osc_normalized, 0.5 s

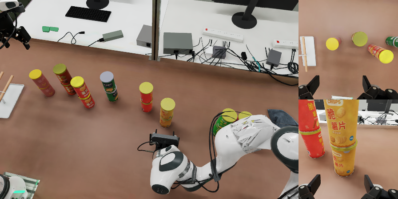R 432 -160 73, 88 5 -47, 6 -100 0, 88. L 541 525 444, -7 0 -100, 9 -100 0, 88. Camera 34 -155 1083, 49 10 -86, 20 -98 0

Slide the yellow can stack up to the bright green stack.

[0.305, 0.025, -0.090, 0.000, 0.006, 0.001, -1.00, 0.000, 0.000, 0.000, 0.000, 0.000, 0.000, -0.99]
